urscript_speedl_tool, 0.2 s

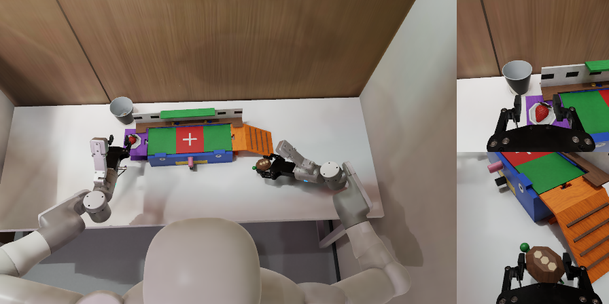R 140 1154 500, -77 52 38, 45 2 89, 53. L -345 1040 536, 3 26 97, 100 0 -3, 43. Camera 1228, 1 90 43, 100 -1 0

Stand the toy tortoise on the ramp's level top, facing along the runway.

speedl(in_tool([0.199, 0.074, 0.117, -0.49, 0.03, 0.29]), a=5) # right
rq_move(118) # right
speedl(in_tool([0.000, 0.000, 0.000, 0.00, 0.00, 0.00]), a=5) # left
rq_move(94) # left
